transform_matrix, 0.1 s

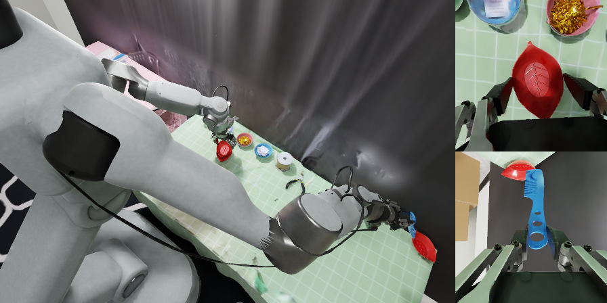R 574 -739 204, 63 -63 -46, 70 71 1, 29. L 518 -7 59, 20 6 -98, 27 -96 0, 71. Camera -78 -510 1009, 48 39 -78, 63 -78 0
right matrix: -0.318 0.705 0.634 0.574 0.325 0.709 -0.625 -0.739 -0.890 0.007 -0.455 0.204; gripper: 0.029
left matrix: 0.941 0.271 0.202 0.518 0.265 -0.963 0.056 -0.007 0.209 0.001 -0.978 0.059; gripper: 0.071

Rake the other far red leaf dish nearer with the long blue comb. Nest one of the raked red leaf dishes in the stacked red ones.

right matrix: -0.305 0.717 0.627 0.568 0.325 0.697 -0.639 -0.777 -0.895 0.009 -0.446 0.199; gripper: 0.000
left matrix: 0.943 0.268 0.199 0.515 0.261 -0.963 0.061 -0.007 0.208 -0.005 -0.978 0.040; gripper: 0.048
